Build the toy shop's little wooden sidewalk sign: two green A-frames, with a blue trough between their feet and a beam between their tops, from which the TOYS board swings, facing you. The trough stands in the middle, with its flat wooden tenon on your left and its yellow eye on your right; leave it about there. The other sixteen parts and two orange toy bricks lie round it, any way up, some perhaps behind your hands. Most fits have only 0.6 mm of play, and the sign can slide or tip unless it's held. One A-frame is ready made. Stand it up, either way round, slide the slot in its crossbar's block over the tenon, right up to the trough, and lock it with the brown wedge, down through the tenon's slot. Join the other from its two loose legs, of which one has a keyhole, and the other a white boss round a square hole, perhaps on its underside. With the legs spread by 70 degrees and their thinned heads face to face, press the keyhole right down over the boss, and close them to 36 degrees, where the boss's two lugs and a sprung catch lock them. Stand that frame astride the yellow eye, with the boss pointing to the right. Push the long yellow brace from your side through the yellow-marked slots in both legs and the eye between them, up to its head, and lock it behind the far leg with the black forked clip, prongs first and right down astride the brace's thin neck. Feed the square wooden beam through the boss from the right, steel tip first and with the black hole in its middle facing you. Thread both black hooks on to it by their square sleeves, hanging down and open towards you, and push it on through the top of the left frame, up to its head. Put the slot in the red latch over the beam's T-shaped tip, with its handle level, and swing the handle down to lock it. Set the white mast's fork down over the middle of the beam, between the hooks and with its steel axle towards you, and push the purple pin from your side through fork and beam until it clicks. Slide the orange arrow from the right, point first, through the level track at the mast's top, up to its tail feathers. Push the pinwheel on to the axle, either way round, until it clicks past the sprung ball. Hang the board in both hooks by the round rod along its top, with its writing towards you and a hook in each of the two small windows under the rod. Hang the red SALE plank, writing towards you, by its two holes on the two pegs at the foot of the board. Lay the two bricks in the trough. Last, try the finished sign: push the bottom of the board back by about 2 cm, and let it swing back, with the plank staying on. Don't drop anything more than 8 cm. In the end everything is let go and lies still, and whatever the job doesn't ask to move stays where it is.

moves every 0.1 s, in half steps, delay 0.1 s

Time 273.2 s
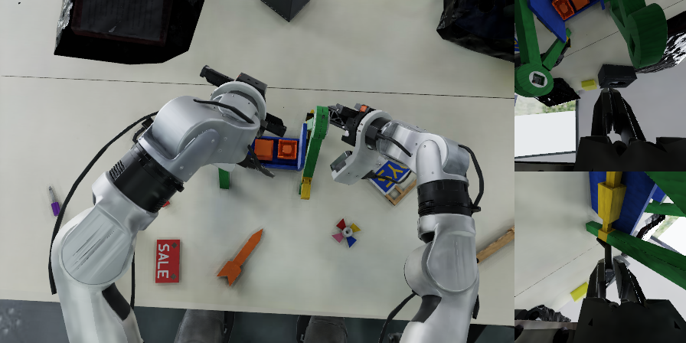C577 R528692313449567554422438503011e553646249 L499656311516575564410485540000e462619253

R506502497
hold
R504500502
hold
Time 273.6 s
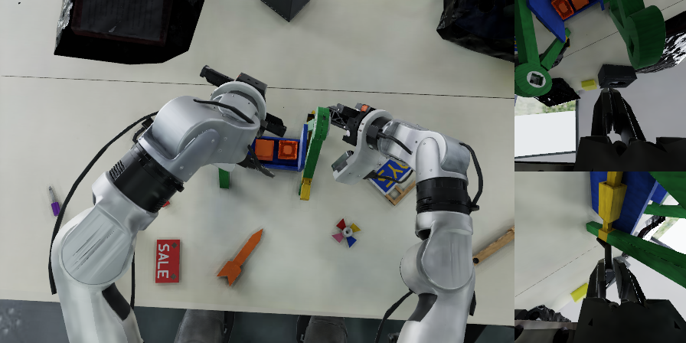C577 R528692313449568553422438504011e552646249 L499656311516575564410485540000e462619253

hold
hold
hold
R500502502
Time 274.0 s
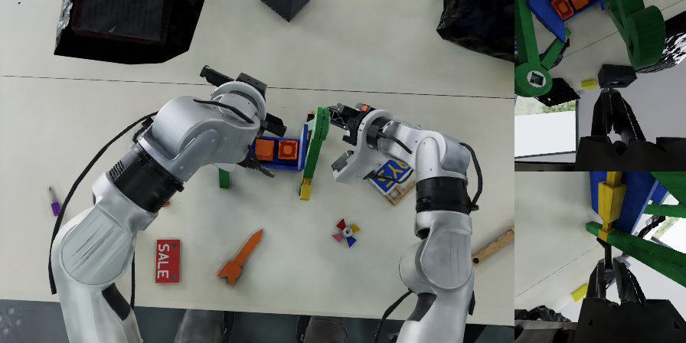C577 R528692313449568553422438504011e551646250 L499656311516575564410485540000e462619253

R500504502
R500506502
R498506502
R498506502e506504497
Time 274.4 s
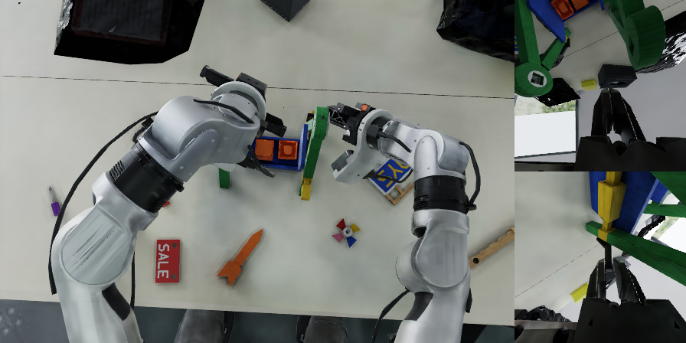C577 R528692313448568553422437504011e550646250 L499656311516575564410485540000e462619253

R498506500e510504497
R500506500e514506495
R500506498e516506495
R500506498e516504495
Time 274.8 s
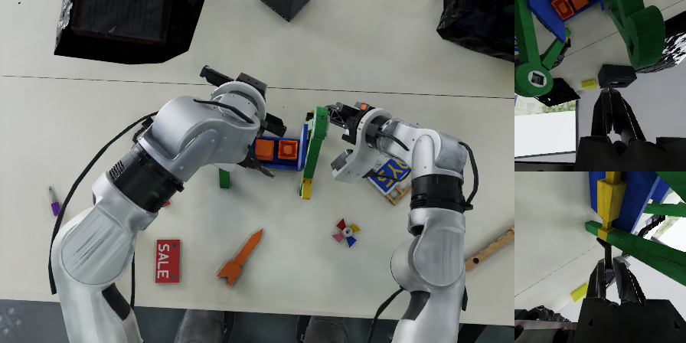C577 R528692313448567553422437504011e549646250 L499656311516575564410485540000e462619253

R500504498e516504495
R502506500e514502495
R502506500
R502506500e510502497
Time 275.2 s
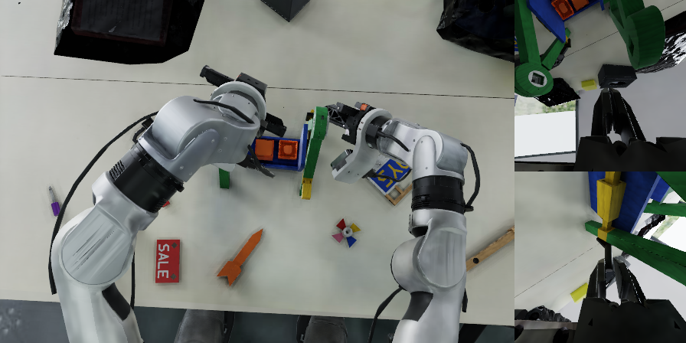C577 R528692313448567553422437504011e550646250 L499656311516575564410485540000e462619253

R500506498e514502495
R500504498e516502495
R500504498e516502495
R502504498e516502495
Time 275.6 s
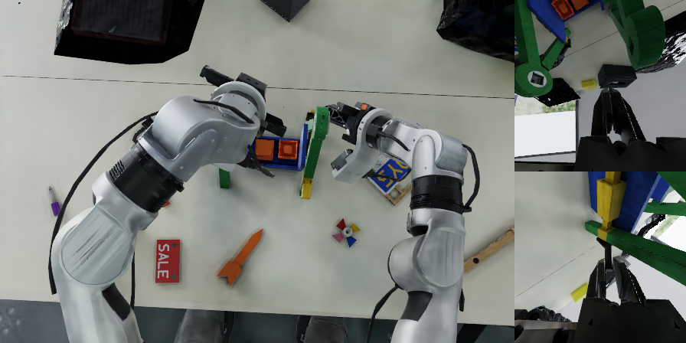C577 R528692313448567553422437504011e549646250 L499656311516575564410485540000e462619253

R502504498e514502495
R502504498
R502504500
R502506498
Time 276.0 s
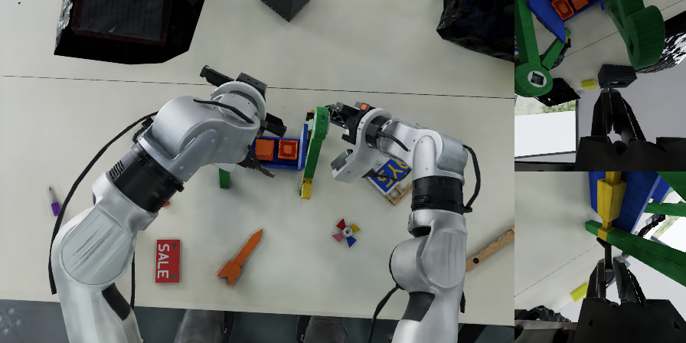C577 R528692313449567553422437504011e550646250 L499656311516575564410485540000e462619253

R502504498e510500497
Re512500497
R502504498
R502500500
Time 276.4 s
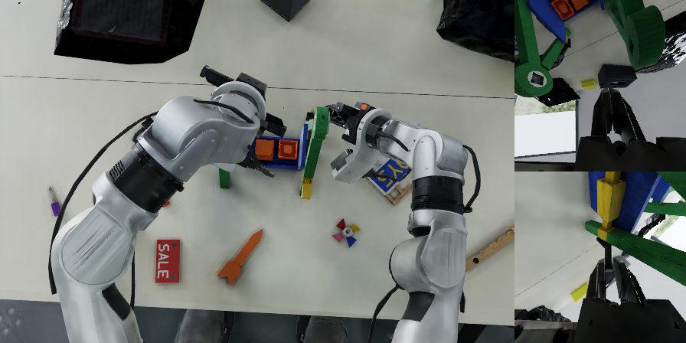C577 R528692313449567553422437504011e550646250 L499656311516575564410485540000e462619253

R502496498
R502494498e517504492
R500494498e519504492
R500496498500500500524e516504495
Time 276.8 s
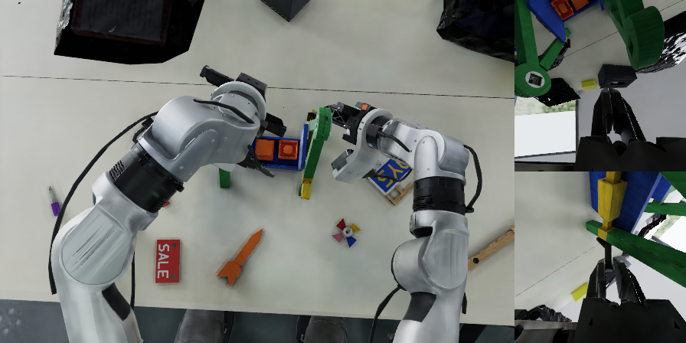C577 R529692313449568553422438504011e551646250 L499656311516575564410485540000e462619253

R500496498500500500524e514502495
R496492500502500502518
R484480505505498506500
R486484505505498506500
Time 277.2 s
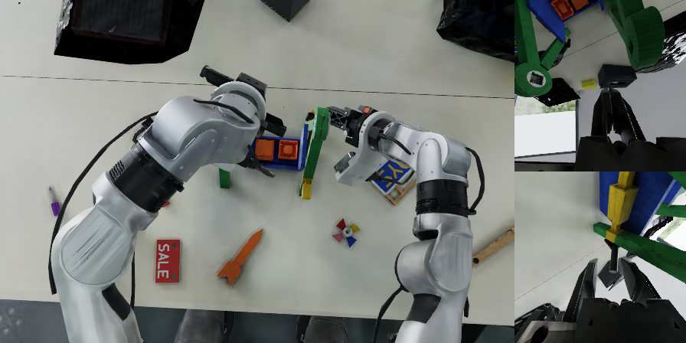C577 R530693312452570552420440507033e552647249 L499656311516575564410485540000e462619253

R492488505
R496492502
R498494502
hold
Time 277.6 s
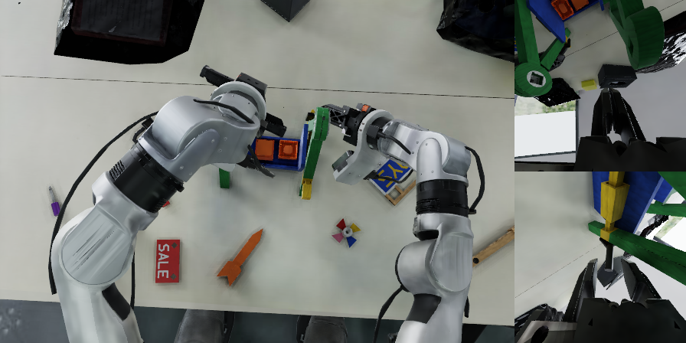C577 R529692313450568553421439505033e552647249 L499656311516575564410485540000e461619253

hold
hold
R507492487 L458492498498488498538
R514482473 L413482494497476494538
R511468465 L386486484495466490528
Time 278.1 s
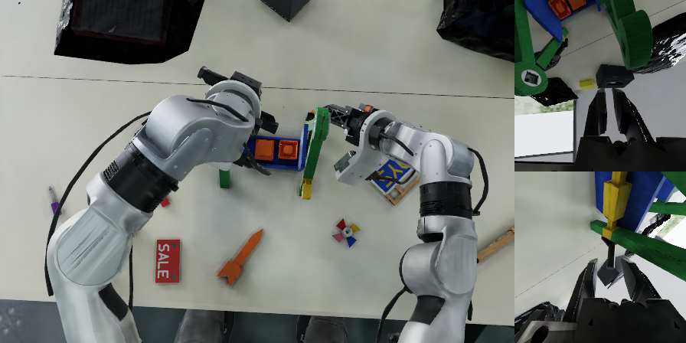C577 R531692312452570554421440507033e555648248 L494655312514575565408486536018e459619252

R499460464503494506500 L390494478495464488509
R501460464503494506500 L409522474493456485500
R505464463503496506500 L423548475490448481500
R507464463502496504500 L431566474484442483500
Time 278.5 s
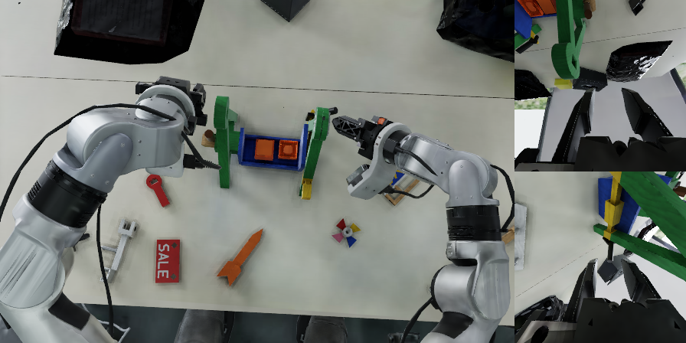C577 R534687305451569553421439506033e564650242 L473655309502576565401494510036e445620248

R507462463502496504500 L428566476483440487500
R504472476 L428572482483438491500
R499484488 L423578489485434493500
R496494496 L440598497487434493500
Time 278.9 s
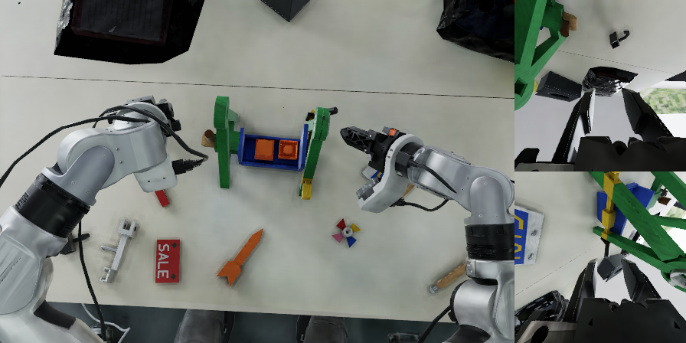C577 R536683300450569553421439504033e569650237 L459667306484582555403499474036e439626246

L452614502489432493500
L475614508493442495500
R502496500 L489602513498450496500
L506570522502470498500e535554529
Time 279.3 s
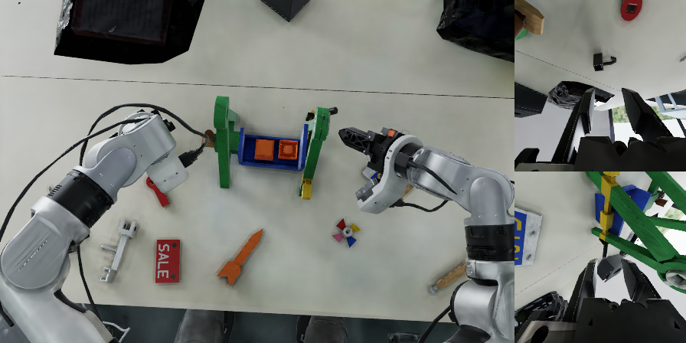C577 R535682300449568552421438504033e569651237 L453687306469586540419498442036e441634250

L516544527502484500500e538542525
L514516527504494500500
L510506519
L501504508
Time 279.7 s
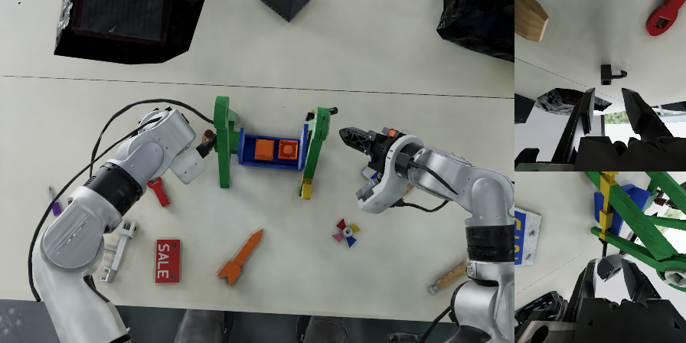C577 R535682300449568553422438504033e570651237 L455695310466586537425499434036e447641254

L502502502
hold
hold
hold
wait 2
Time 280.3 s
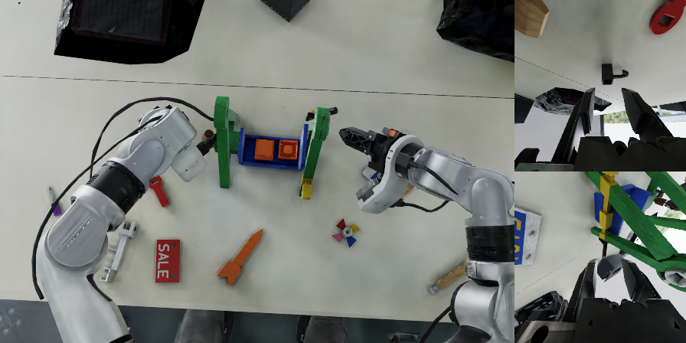C577 R535682300449568553422438504033e570651237 L455696310466586537425499433036e448641255

hold
L494514505
L493528509
L489534511
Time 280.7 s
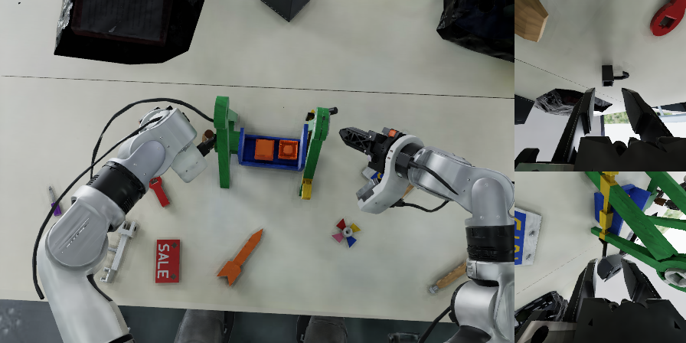C577 R535682300449568553422438504033e570651237 L455697310466586537425499434036e448642255

L491532509
L489526507
L492516505
L494512505
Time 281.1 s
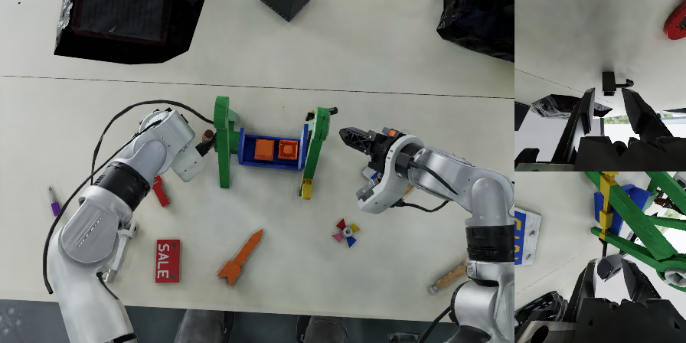C577 R535682300449568553422438504033e570651237 L454702312466587537425499433036e450645255

L494514505
L492516505
L490516505
L490516505
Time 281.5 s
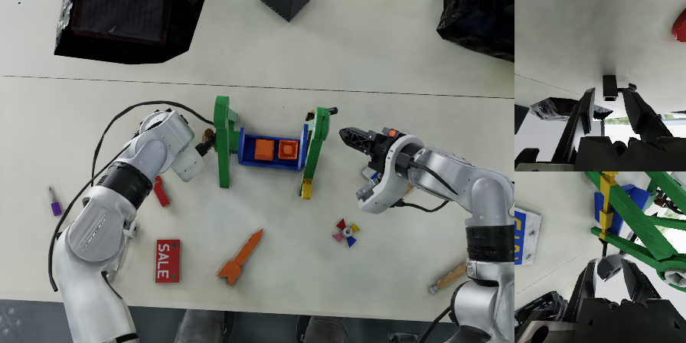C577 R535682300449568553422438504033e570651237 L454705312467587537425500434036e451647256

L492512503
L492506503
L494502501
L494500501
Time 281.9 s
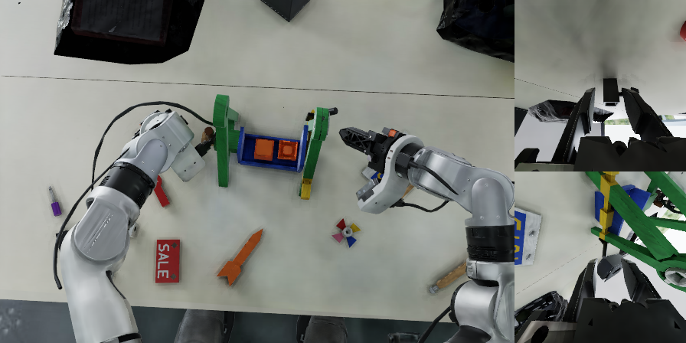C577 R535682300449568553422438504033e570651237 L454706313467587537425500434036e452648256

L494500501
L494500501
L494500501
hold
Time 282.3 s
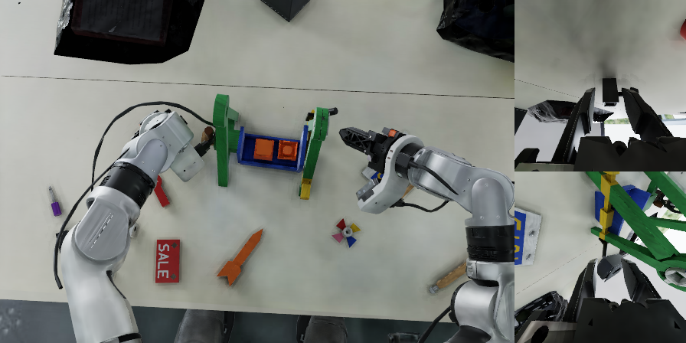C577 R535682300449568553422438504033e570651237 L453707313466587537425499434036e452648256

hold
L500500500502498500463
L500500500502498500463
L500500500502500500477
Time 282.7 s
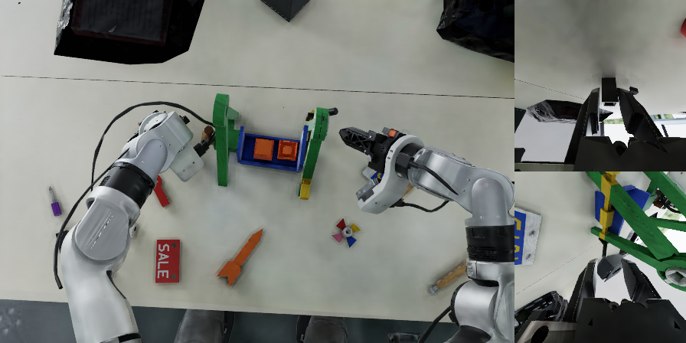C577 R535682300449568553422438504033e570651237 L453707313466586537426499433021e452648256

L500500500500500500481
L500500500500500500481
L502500500498500500481
hold
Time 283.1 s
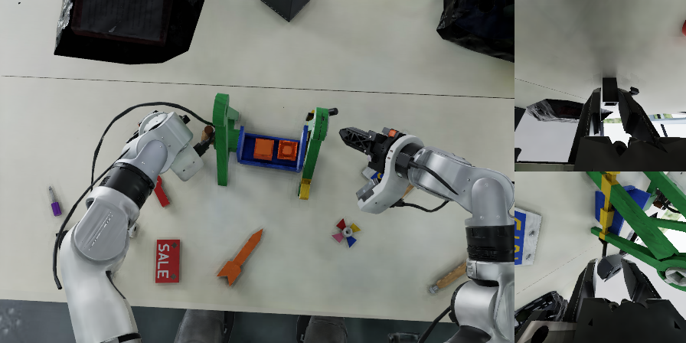C577 R535682300449568553422438504033e570651237 L453706313466586538426500433019e452648256

hold
hold
hold
L504472498
L507446493
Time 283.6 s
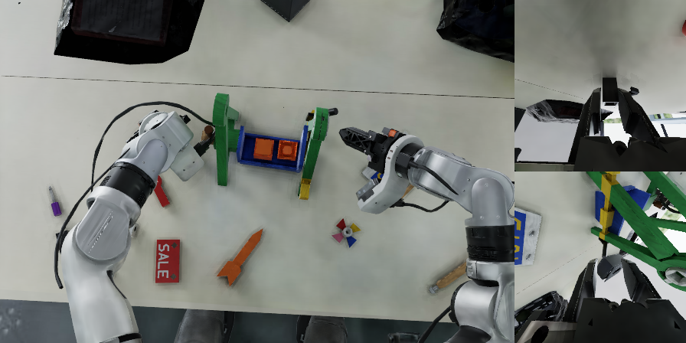C577 R535682300449568553422438504033e570651237 L452706313465586537426499433019e452647256

L494446480
L483464465
L482488451493496489490
L493498448488492479490
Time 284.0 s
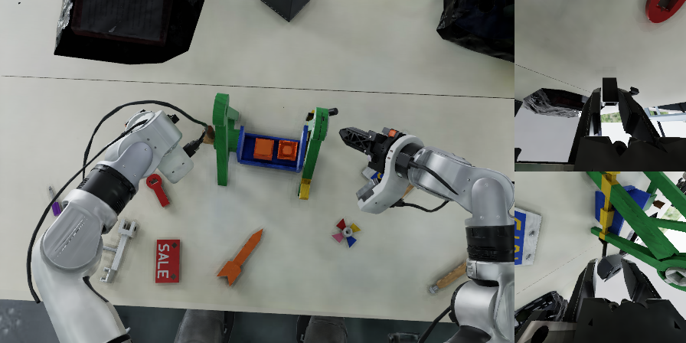C577 R535682300449568553422438504033e570651237 L448698309464586536427498432019e445642253

L517504446479484462490
L529506441472478452490
L549502443469478444490
L556496447471480440490
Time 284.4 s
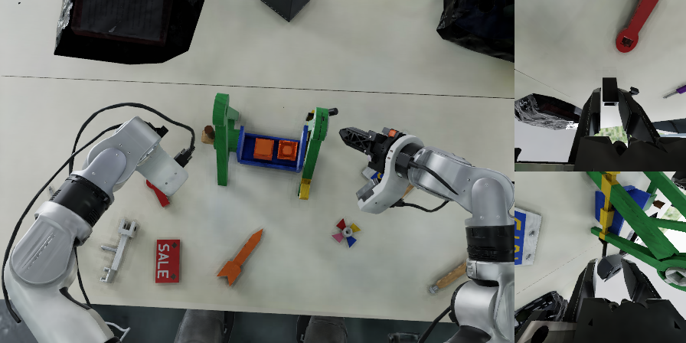C577 R535682300449568553422438504033e570651237 L449699300480595522435503424019e439641249

L564492450472482438490
L566488452472484436490
L570488452474486436490
L568488452476486434490
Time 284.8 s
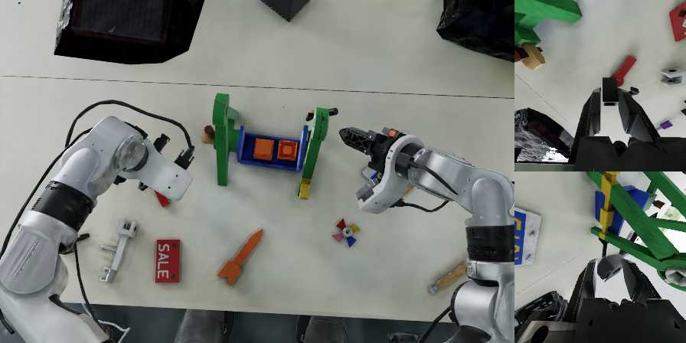C577 R535682300449568553422438504033e570651237 L458699291512599504447510416019e436642247

L566490452476486434490
L570490450476486434490
L566492452478482436490
L560492455478476438490
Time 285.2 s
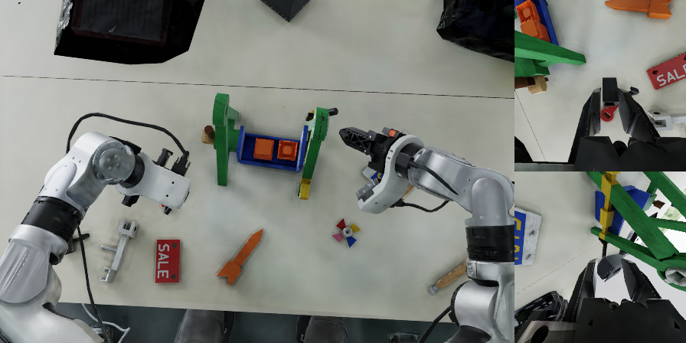C577 R535682300449568553422438504033e570651237 L467700281546589491460512409019e432646243

L556492457477472440490
L553490461477470440490
L542488470479468448490
L534486479482466453490
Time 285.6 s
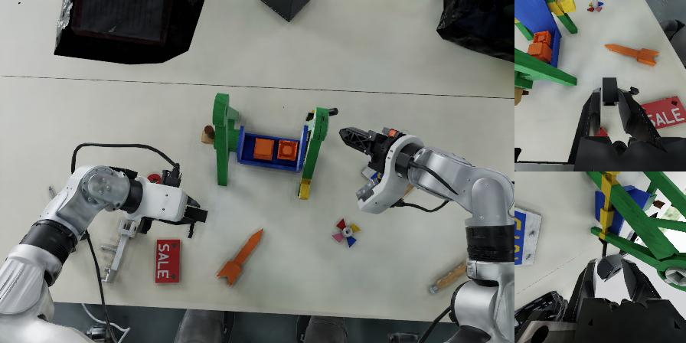C577 R535682300449568553422438504033e570651237 L475702273573567489480506402019e429650238

L523486490487474467490e488520475
L518486494492484477490e492516483
L512486503499492486490
L510486501499498492490
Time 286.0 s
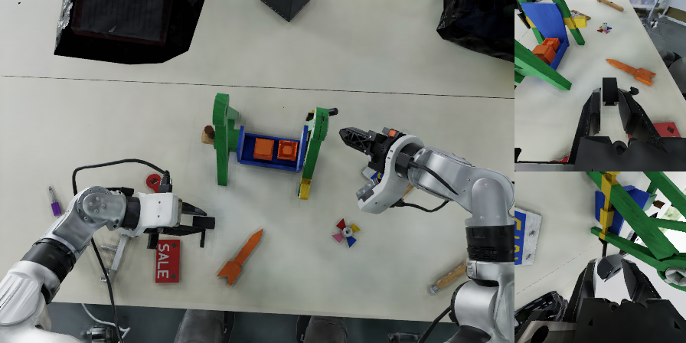C577 R535682300449568553422438504033e570651237 L478702270584554496495500400019e427653235

L508492499
L506494497
L506494497
L506492499
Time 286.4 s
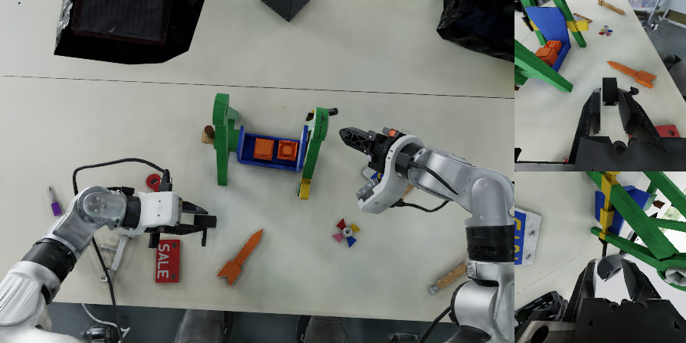C577 R535682300449568553422438504033e570651237 L478702271585553496496500400019e427654235

L504494498
hold
hold
hold
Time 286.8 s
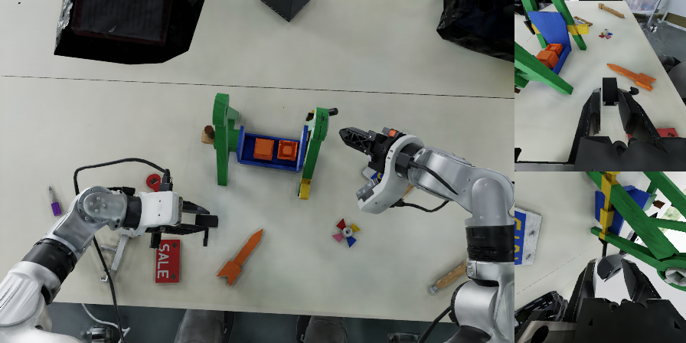C577 R535682300449568553422438504033e570651237 L479701270586551496496500400019e427654234

hold
L500506500
L500512500
L500518502
L500522500
L498520500
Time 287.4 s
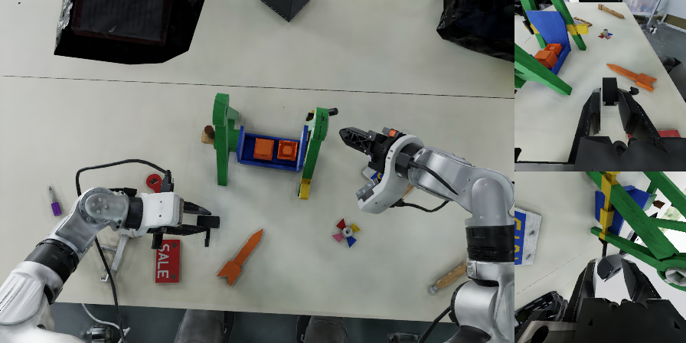C577 R535682300449568553422438504033e570651237 L480702270586550496496500400019e428655235

L498518498
L498520498
L500522498502500502490
L500518498
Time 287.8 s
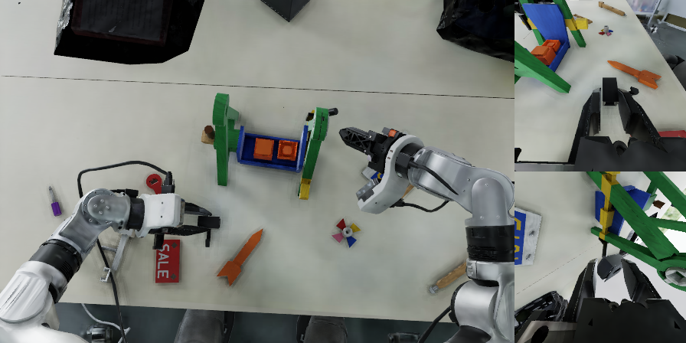C577 R535682300449568553422438504033e570651237 L480704270586550496496500400019e429657235

L498516498
L498516500
L500514498
L498510498
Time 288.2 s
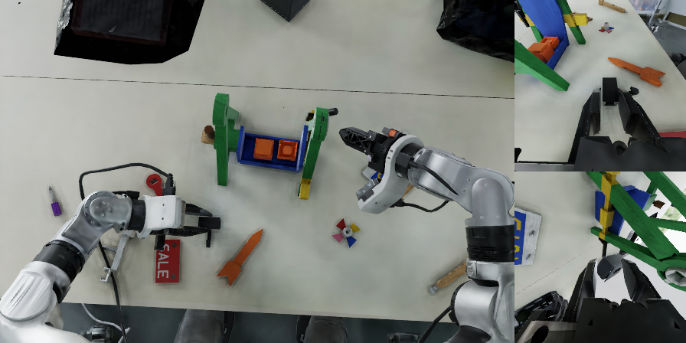C577 R535682300449568553422438504033e570651237 L480706270586550497496501400019e429658235

L498508496
L498508498
L500506498
L500506498
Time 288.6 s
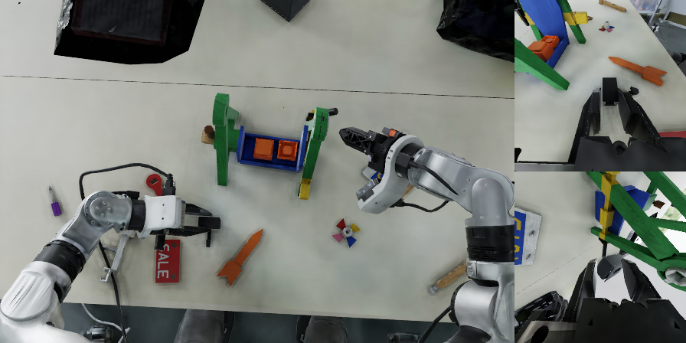C577 R535682300449568553422438504033e570651237 L480707271586551498496502400019e429659235

L498504498
L498504498
L500502500
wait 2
L500500500500500500516
L500500500500500500516
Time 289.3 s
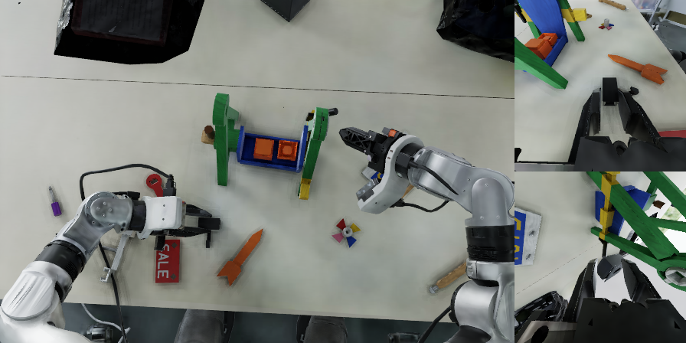C577 R535682300449568553422438504033e570651237 L480708270586551497496501400020e430659235

L500500500500500500514
hold
hold
hold
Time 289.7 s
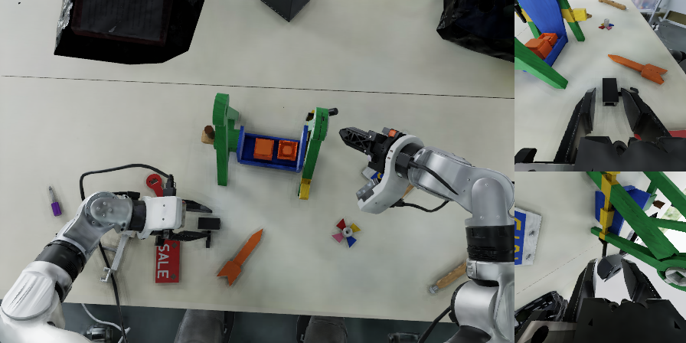C577 R535682300449568553422438504033e570651236 L480708270586551497496501400033e429658235

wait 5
R545512488495512492500 L488474499
R590522474493524485500 L476450500
R617524460488534479500 L470428501
R612520454488534477500 L474422502
R608520450484536477500 L484448501
